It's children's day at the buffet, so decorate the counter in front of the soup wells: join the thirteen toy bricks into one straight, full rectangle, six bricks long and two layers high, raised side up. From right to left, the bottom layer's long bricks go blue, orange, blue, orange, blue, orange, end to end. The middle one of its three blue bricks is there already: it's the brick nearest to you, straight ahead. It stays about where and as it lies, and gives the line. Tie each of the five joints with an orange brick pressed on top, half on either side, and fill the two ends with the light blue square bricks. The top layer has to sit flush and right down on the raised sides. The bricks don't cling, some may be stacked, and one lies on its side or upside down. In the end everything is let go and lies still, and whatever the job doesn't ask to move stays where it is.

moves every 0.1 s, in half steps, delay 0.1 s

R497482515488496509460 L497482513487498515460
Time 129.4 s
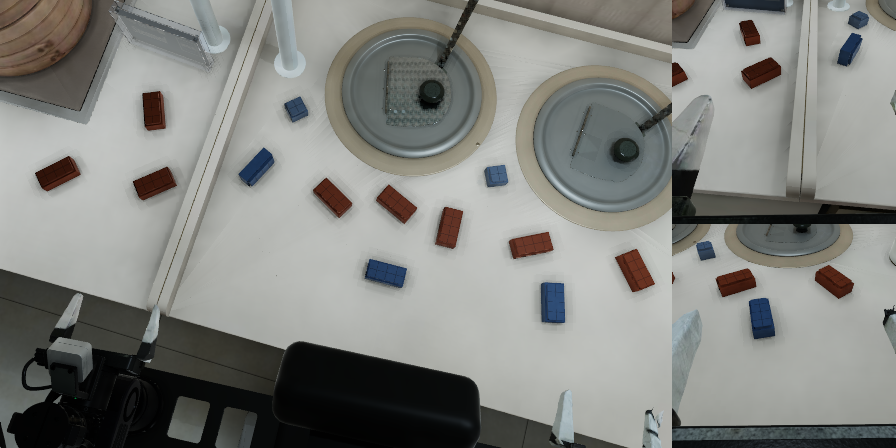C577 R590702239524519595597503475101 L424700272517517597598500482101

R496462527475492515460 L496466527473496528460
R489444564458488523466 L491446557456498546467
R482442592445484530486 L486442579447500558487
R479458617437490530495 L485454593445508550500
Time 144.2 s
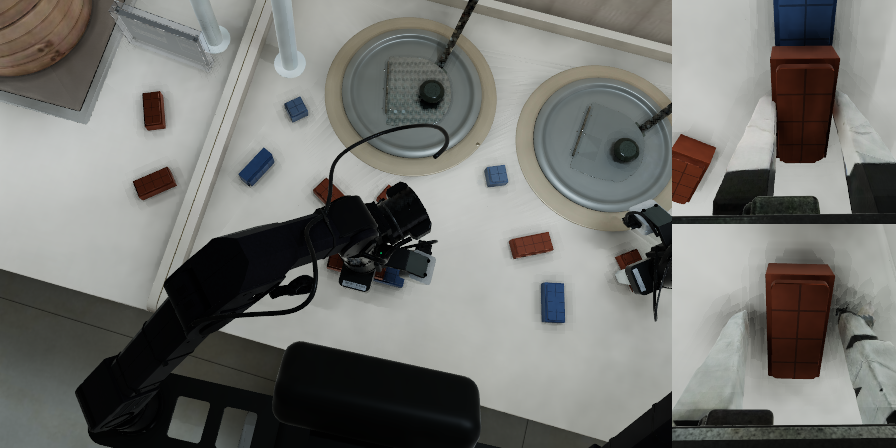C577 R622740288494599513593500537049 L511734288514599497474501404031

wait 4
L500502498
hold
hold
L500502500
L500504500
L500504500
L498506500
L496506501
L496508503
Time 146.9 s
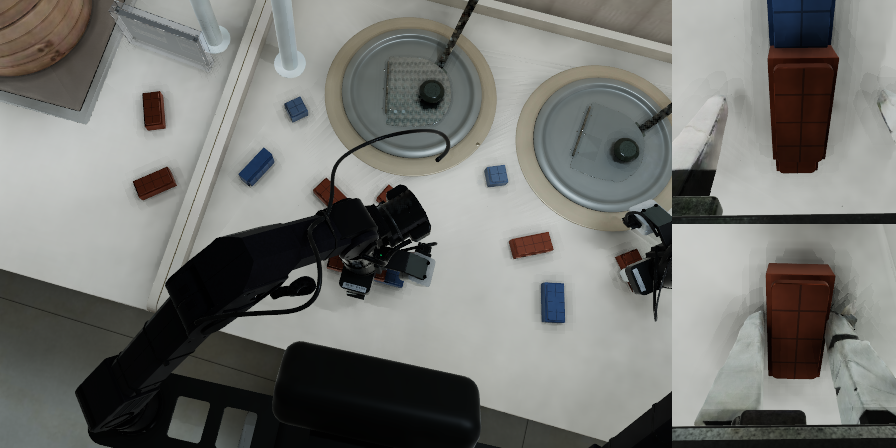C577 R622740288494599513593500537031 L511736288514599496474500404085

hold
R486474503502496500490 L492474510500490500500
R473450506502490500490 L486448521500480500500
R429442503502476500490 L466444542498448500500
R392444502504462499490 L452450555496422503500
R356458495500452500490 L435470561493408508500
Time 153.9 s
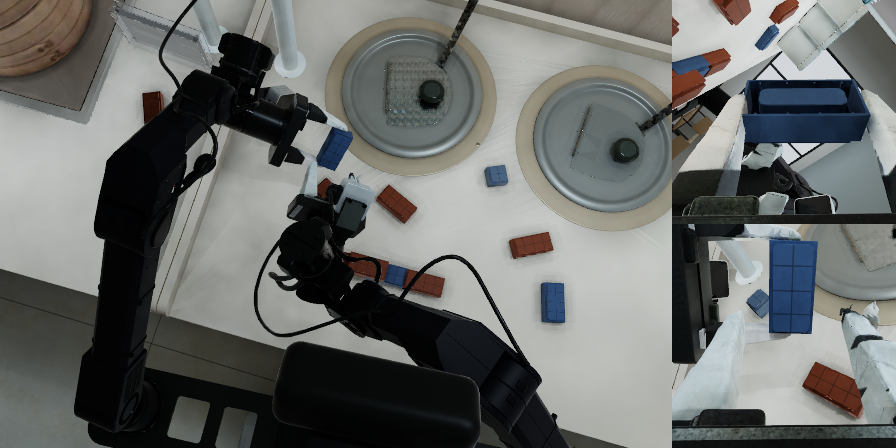C577 R497707321510530595590539478053 L499711330590538478544433559063

R500504502
R500504502
hold
hold
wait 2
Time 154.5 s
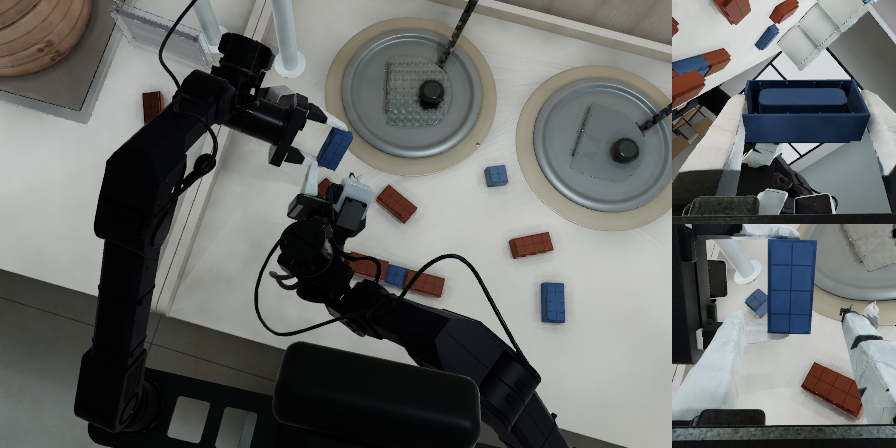C577 R498707321510530595590538478053 L499711330590538478544433559063

hold
R501506514500502498500
R499512527
R501516536
R506520538
R507518533
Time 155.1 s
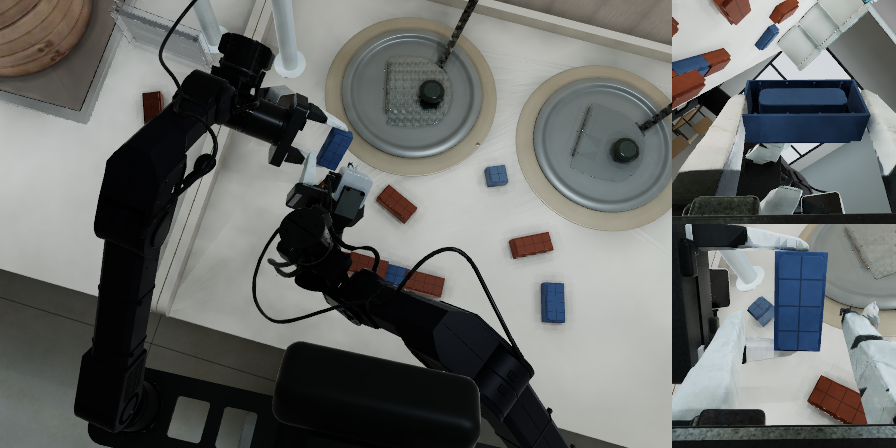C577 R497708326510530595590539478053 L499711330590538478544433559063

R506516529
R504510520
R502506512
R501504504
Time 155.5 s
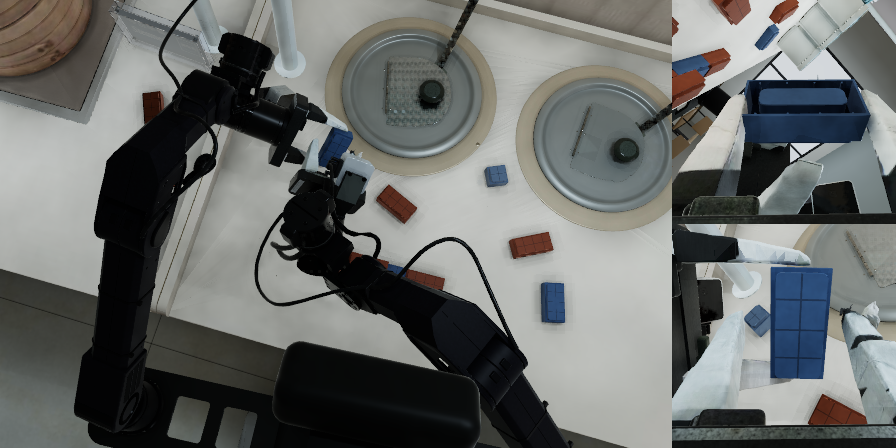C577 R498709331511530595590538478053 L499711330590538478544433559063

hold
hold
hold
hold
R500500500500500500466
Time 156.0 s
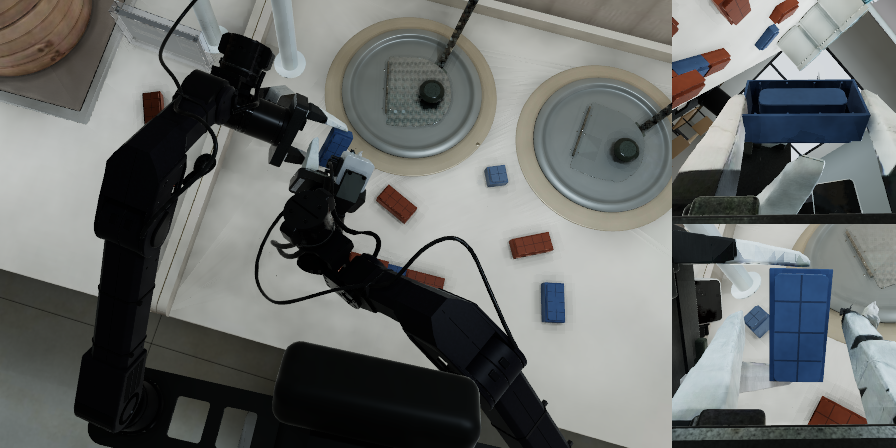C577 R498710331511530595590538477053 L499711330590538478544433559063

R500502500500500498466
R500500500500500498479
R498500500500500500488
R498500500500500500488
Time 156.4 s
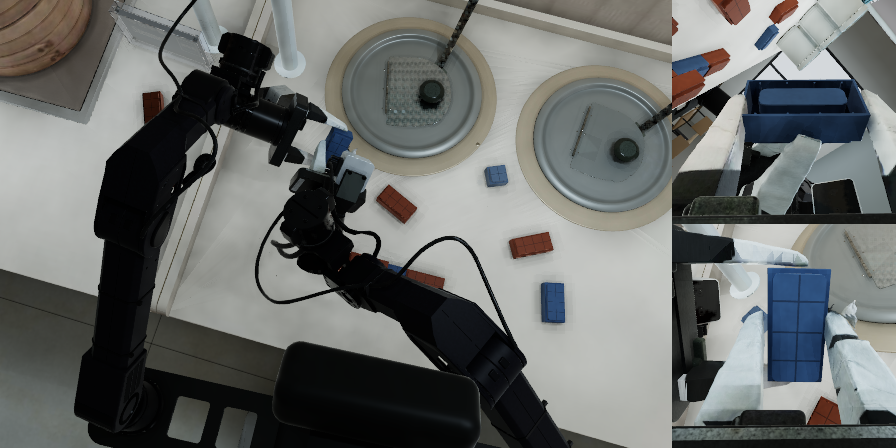C577 R498710331511530595590538477031 L499711330590538478544432560063

R500500500500500500488
hold
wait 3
L502500498500500500517
L502500500500500500517
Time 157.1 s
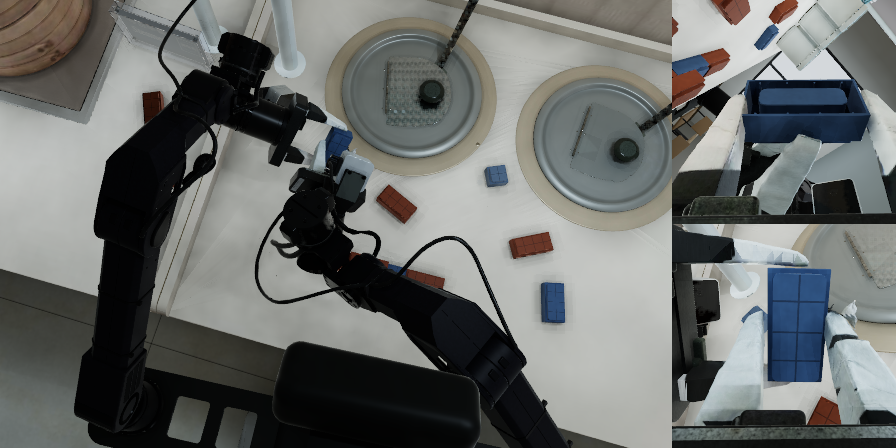C577 R498710331511530595590538477031 L499711330590538478544432560065

L500500500500500500513
L496500503
hold
hold
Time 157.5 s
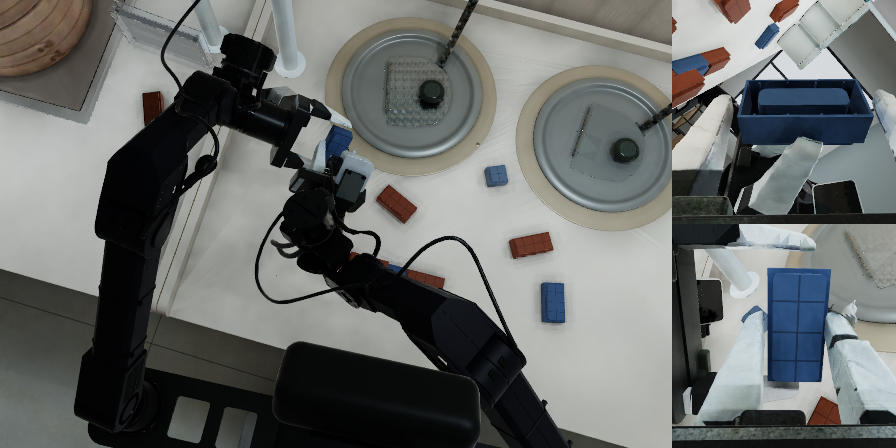C577 R498710331511530595590538477031 L500711329590538477544432559080

hold
R489492478497494496490 L472490512502498502500
R480484455494488491490 L446482524507496503500
R461498451482466471490 L402486539522490518500
R444510458473448457490 L376498544537486529500
R447534462465438448490 L359508548545486542500
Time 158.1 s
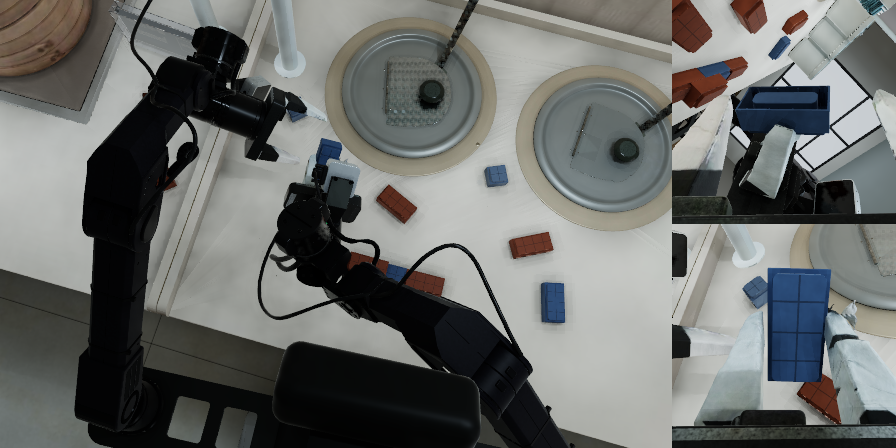C577 R493712325501538592597521490031 L487711334586548484548430553080

R452544465462432447490 L356520546549490551500
R461548459463428450490 L358536544545494558500
R470550455464426454490 L358542546541498561500
R484556444461422459490 L361546547534504566500
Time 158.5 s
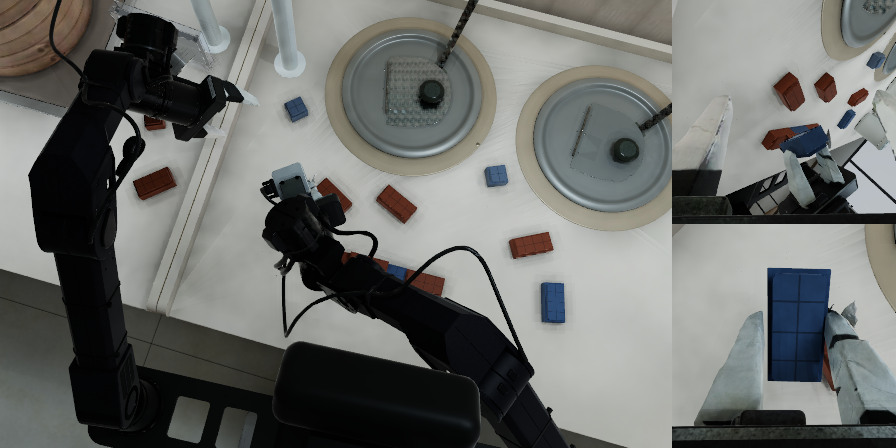C577 R483721316477565573591488540032 L458715344562577510572438532080

R493556436460420463490 L361550547529506570500
R507548433462426473490 L374548544520508567500
R513542434463432481490 L384550542513508565500
R524540446469446488490 L410546531506508550500
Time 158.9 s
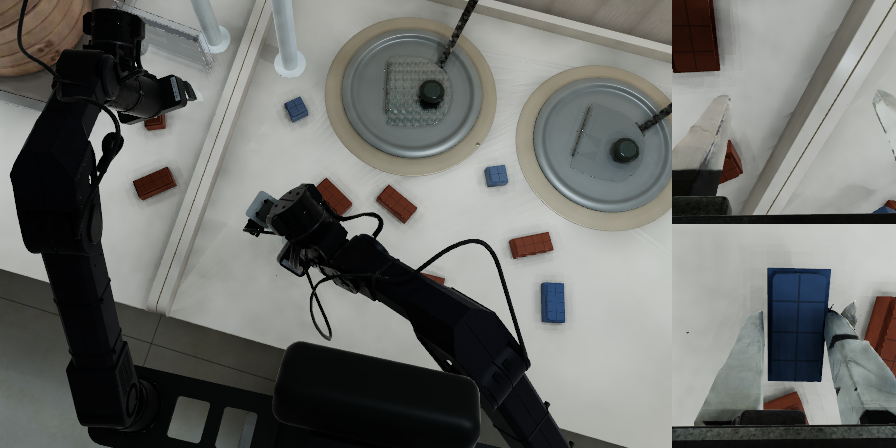C577 R481731301463587533549488586031 L431725352519595525595476518080

R526538460474458493490 L432536524502506538500
R525532481485478497490 L458522515501502524500
R516522499494494499490 L482516510502502512500
R509512502 L495508505
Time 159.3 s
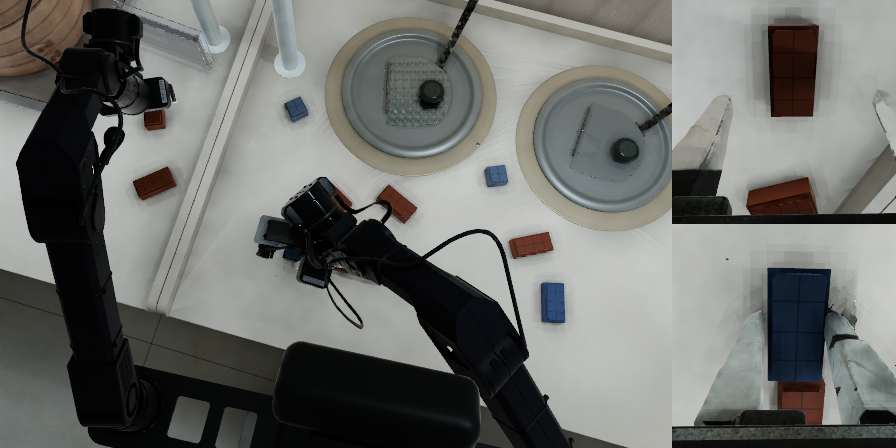C577 R485737294461591510525500597031 L419731357497596527599499515080

R504504501 L498504500
hold
hold
hold
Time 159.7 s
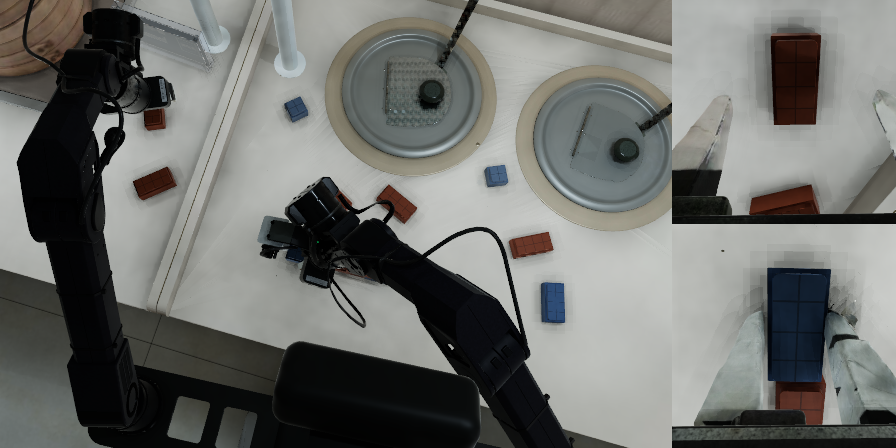C577 R485738294461591510525500597032 L419731358496596528599500514080

hold
R503504504 L498518500498500500468
R507510505 L496536499498500500468
R507510505 L496548501496500501481
R507508503 L496550501
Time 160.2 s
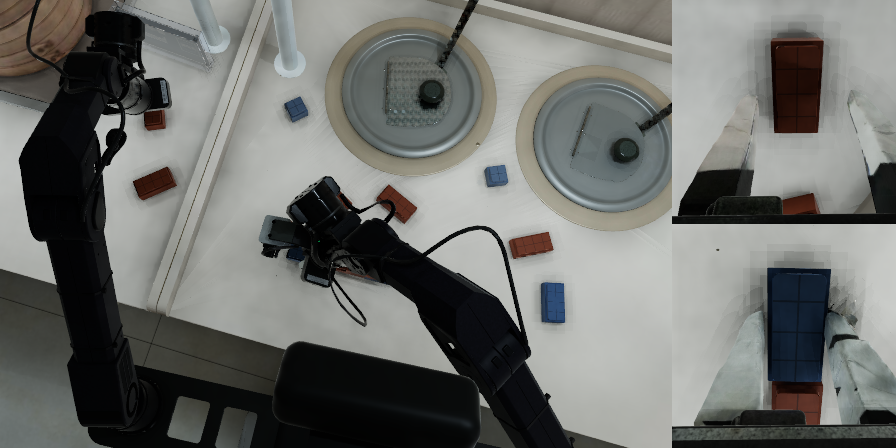C577 R486739294461591510525500597032 L418734358496596528599500514050

R503502504 L497532505
L499518504502500500500
L499506504
hold
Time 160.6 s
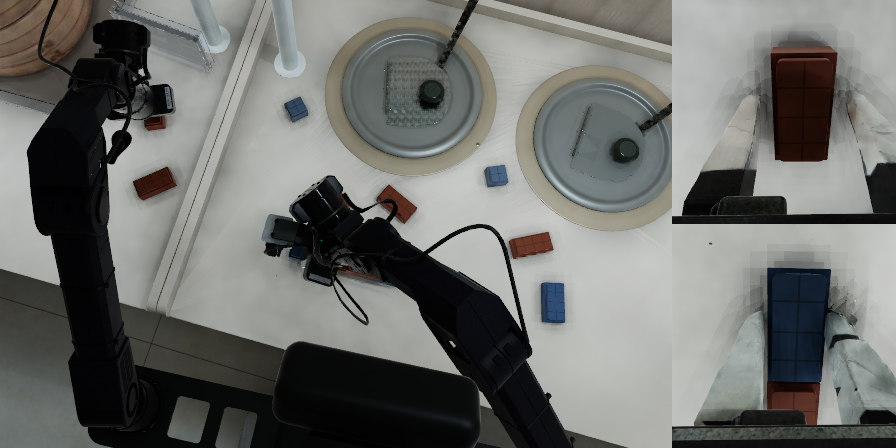C577 R486740295461591510525500597032 L418740358496596527599501514049

hold
hold
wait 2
R500500500500502498523 L500500500500500500470
R500502500500502498523 L500500500500500500470
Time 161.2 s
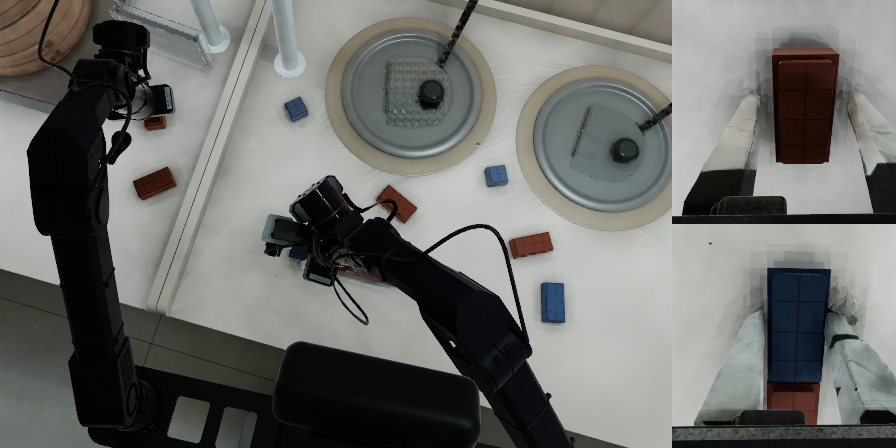C577 R487740295461591510525500597034 L418741359496596527599501514042

R500502500500500500516 L500500500500500500483
L500500500500500500489
L500500500500500500489
L500500500500500500489
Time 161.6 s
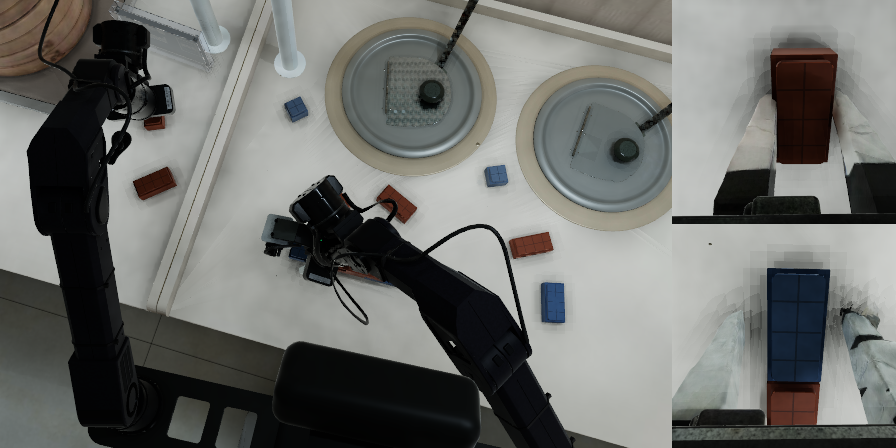C577 R486740295461591510525500597053 L418741359496596527599501514031

hold
R508468498500504500500 L514478491500508500490
R514436499502506500500 L527454482500516500490
R560420492500522498500 L558446455500538500490
R597412486498538498500 L588452433498558498490
R636430476495548495500 L608468408494572499490
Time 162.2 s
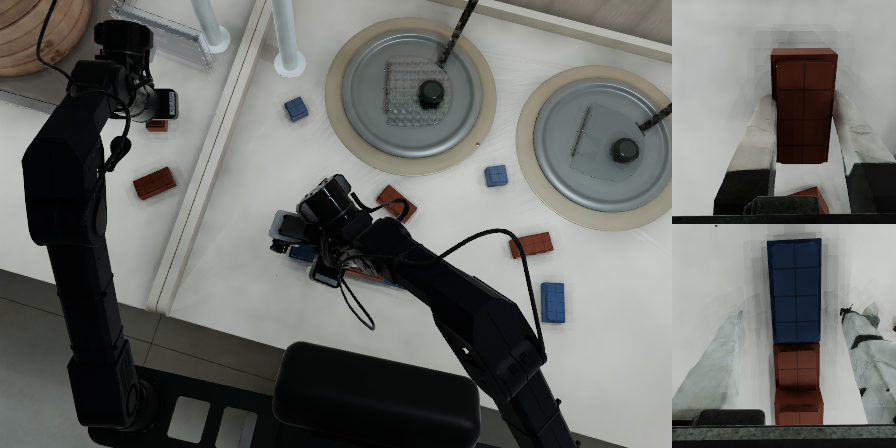C577 R493733293464593511535502594053 L424734353500596528600502495031

R651438479497554495500 L613478403492578500490
R657452478497556495500 L614484401494580499490
R657458478497558495500 L615486403496580499490
R659468477497558495500 L612490401496578499490
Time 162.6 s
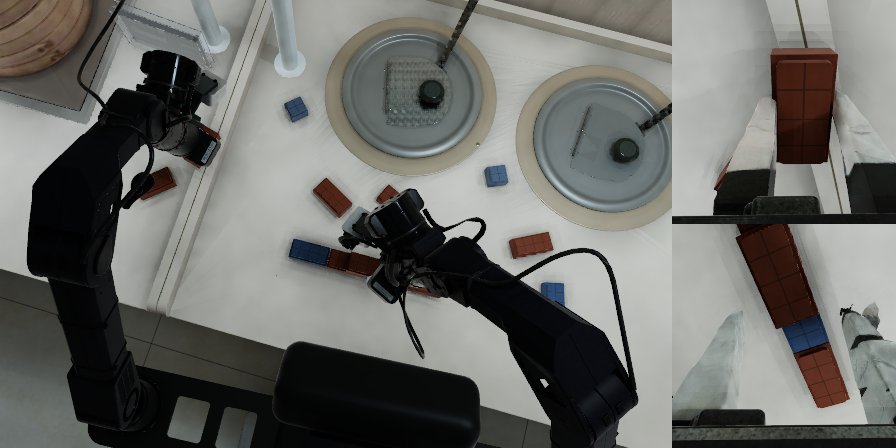C577 R520727287476596515566505575053 L446729335513597520582501443031

R659474477497558495500 L613492403498580498490
R661480477495560495500 L612494401498580498490
R663486476495562495500 L612496401499580496490
R662494474494562493500 L610500401499578496490
